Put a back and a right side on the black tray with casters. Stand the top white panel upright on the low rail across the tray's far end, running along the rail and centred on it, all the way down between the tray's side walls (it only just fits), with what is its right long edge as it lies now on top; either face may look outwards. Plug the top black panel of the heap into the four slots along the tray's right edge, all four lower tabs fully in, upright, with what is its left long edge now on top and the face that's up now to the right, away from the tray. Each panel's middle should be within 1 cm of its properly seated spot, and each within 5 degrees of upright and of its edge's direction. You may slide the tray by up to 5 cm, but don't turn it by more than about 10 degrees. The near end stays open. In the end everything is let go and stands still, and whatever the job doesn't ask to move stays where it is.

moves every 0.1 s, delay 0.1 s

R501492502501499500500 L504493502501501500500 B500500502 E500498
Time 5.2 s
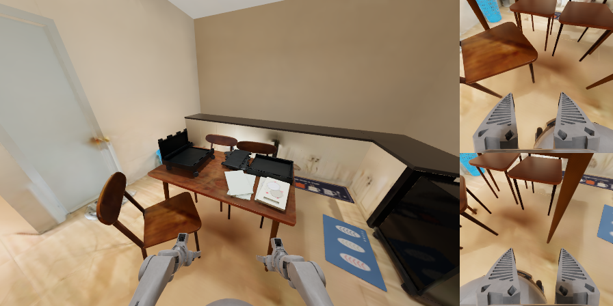C526 R562718351494587549600504504119e557612232 L449715353499586551600501499119e441612232 E500527

R501483504503499500500 L508485504503501500500
R502465507506497500500 L518468508506503499500
R503452508508495500500 L524455511507504499500
R504443510509495500500 L527448513508504499500
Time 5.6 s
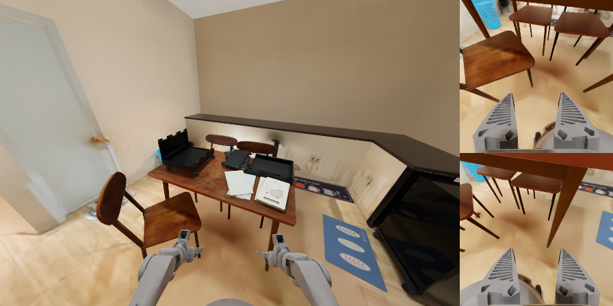C526 R563704355493583556600503509119e560612228 L455703357502582557600501496119e442612230 E500527

R504441509509495501500 L528446513509504499500
R505440510509495501500 L529446513509504499500
R505440510509494500500 L528446514509504499500
R504440511510494500500 L528446515509504499500
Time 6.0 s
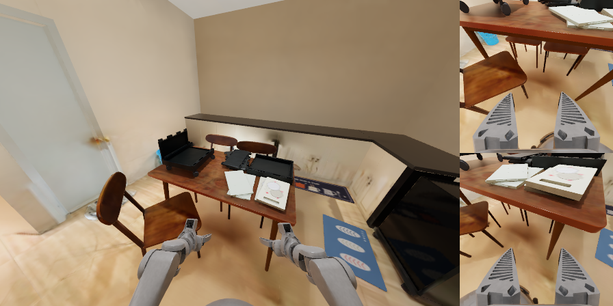C526 R564679360487574566599503516119e566611223 L468680363507574567599500489119e443612227 E500527

R505440512510494500500 L528446515509504500500
R505444516508494501500 L531452518508505500500
R506448522507493501500 L534457521507505499500
R508455535506491500460 L537463526506505500492
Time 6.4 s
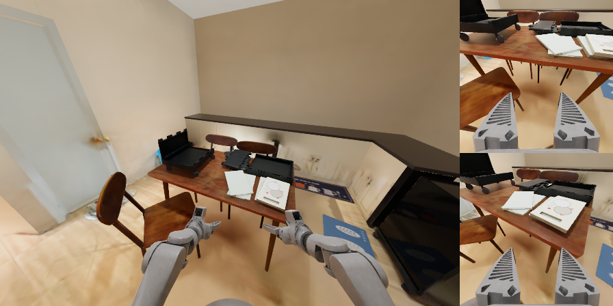C526 R566657367480566573597502525119e575611226 L481661370513566574598500482119e446613232 E500527

R511461544504489500460 L541468529504505500492
R515469551502489500460 L546477533502505500487
R517473555502489499460 L549483535501505500491
R514479543502492499460 L551485537501505500486
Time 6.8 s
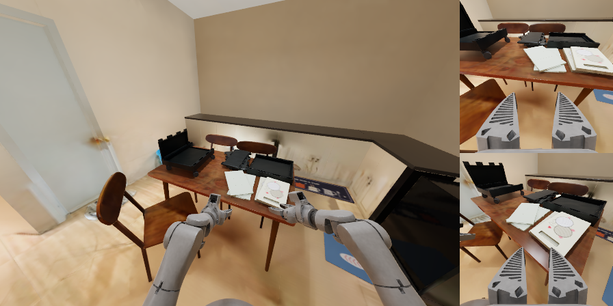C526 R570646384468564570592502540043e587611242 L500652382519563575597501475101e451613246 E500527

R510483530502495499460 L551485537501505500491
R501492514500497500473 L551486536501506500488
R499496506500498500493 L549486535500506500492
R497499501 L536488527501504500493
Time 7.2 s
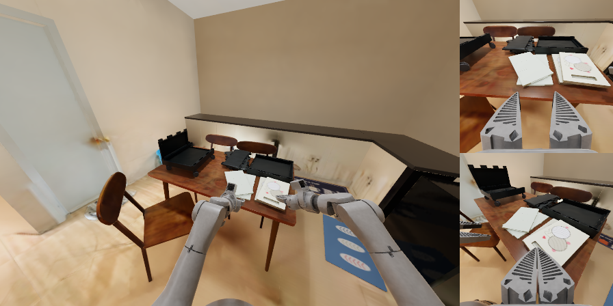C526 R573642392466563570590500544000e594608253 L519648396525563573594501467083e459610263 E500527

R497500500 L526489519
R497499500 L513495509
R497499500 L506496503e498497507
R498499500 L502499501e496499505
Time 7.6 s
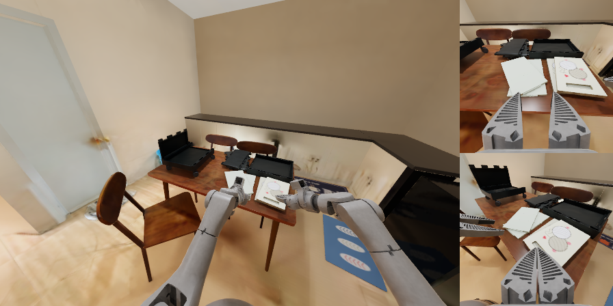C526 R573642392465563569590500545000e594608253 L526645400527563573594500466080e462607271 E500527

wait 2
B504502499
B509504499
B513506499
B516508498
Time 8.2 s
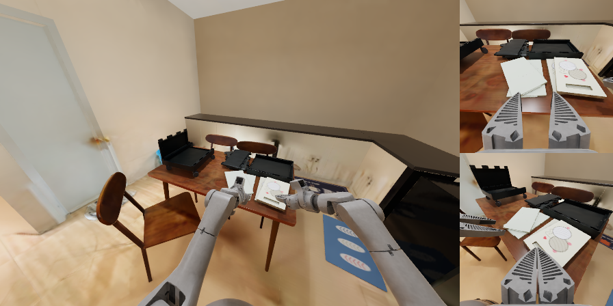C526 R572642393465563569589500545000e594608254 L526645401526562574594501466080e461607272 E500527

B518509498
B519510498
B519510499
B519510498
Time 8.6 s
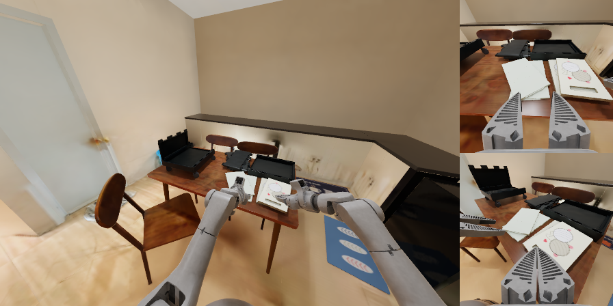C526 R572638395465563569589500545000e594604256 L526642403526562574594501466080e461604274 E500527

B519510498
B519510498
B519510498
B519510498
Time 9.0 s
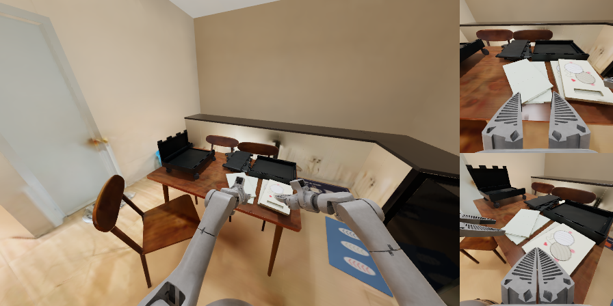C526 R570641391466563570590500543000e590607252 L524645400527562573593501464080e457606272 E500527

B519510497
B519510497
B519509498
B519509498
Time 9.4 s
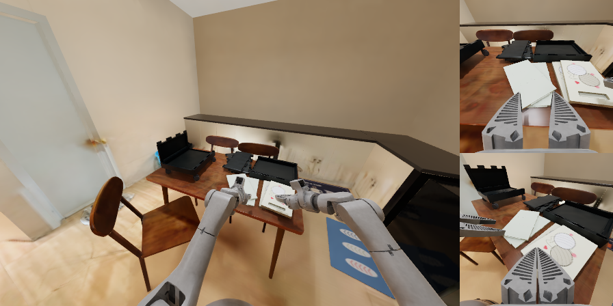C526 R569641398466563570590500544000e589607259 L522645407527562573594501465080e457607278 E500527

B519509498
B519510498
B519510498
B519510498
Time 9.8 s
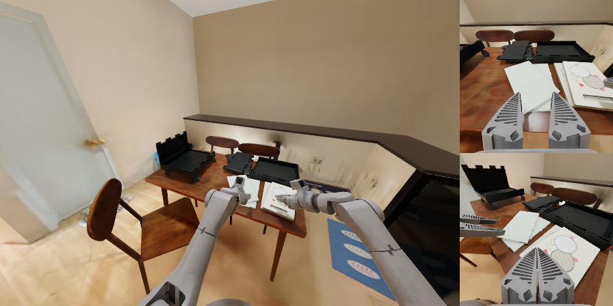C526 R570641392466563570590500544000e590608253 L524645401527562573593501464080e458607273 E500527

B520510498
B520510497
B520510497
B519510497
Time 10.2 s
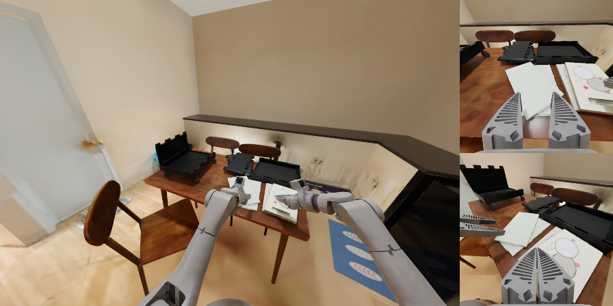C526 R567639391466563570590500544000e588605252 L521642400527562573594501465080e455604271 E500527

B519510498
B519510498
B519510498
B519510498
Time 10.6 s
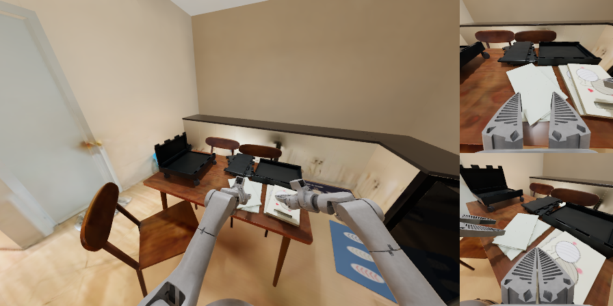C526 R573639395465563569590500545000e594605257 L526643404527562573594501465080e461605275 E500527

B519510498
B519509498
B519509498
B519509498
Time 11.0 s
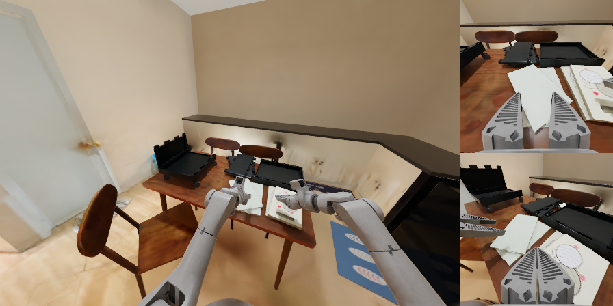C526 R570639390465563569590500544000e591606251 L523643399527562573594501465080e458605270 E500527

B519510498
B519510498
B519510498
B519510497
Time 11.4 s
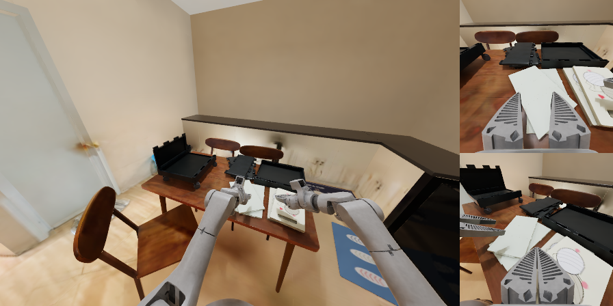C527 R568646391465563569589500545000e590612253 L521650400526562574594501466080e457612271 E500527

B515508498
B511506499
B506504499
hold
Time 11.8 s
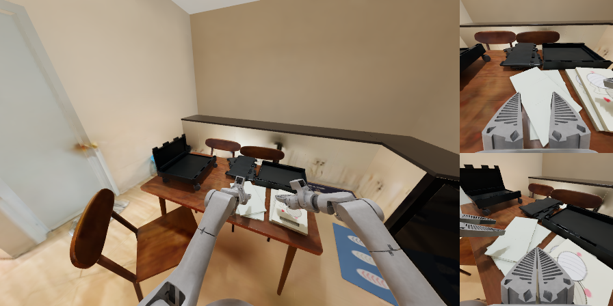C526 R568641387466563570590500543000e588607248 L522644397528562573593501464080e455606269 E500527

hold
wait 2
R498502505 L502500504
R497504509499501500500 L504501508
R495508521498501499500 L509502518
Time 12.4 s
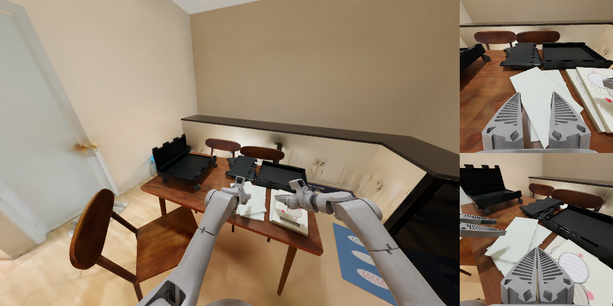C526 R567641388466563569590501544000e587607251 L523645398527563573593501464080e456605271 E500527

R493511530497502498500 L513504527
R495510536497502498500 L514503533500501500500e502483533
R494509538497502498500 L515502534e501479536
R495510539497502497500 L512502537
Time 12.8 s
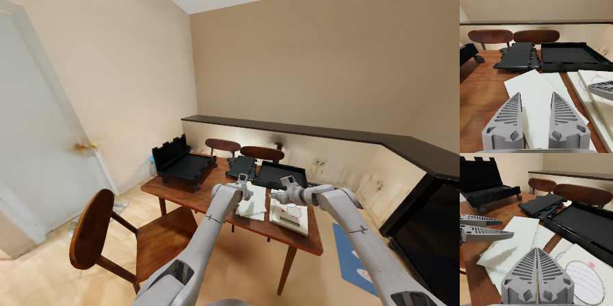C526 R562647400467568566590502543000e583605263 L528648409528563572593501463080e458599280 E500527

R494509539498502498500 L515503536
R496509532499502498500 L516502532
R497510525499502499500 L514503529
R499513516 L509507518e499479523
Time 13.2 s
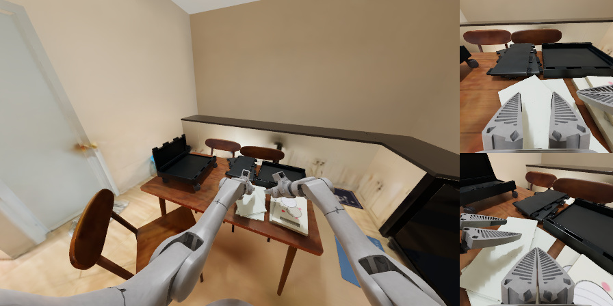C526 R558653412469570564591502542000e579602274 L533651422528563572593502463080e460591292 E500527

R501514510 L505509508e495487515
R501516507 L495513507
R501517507 L497515504
R501515506 L501514502
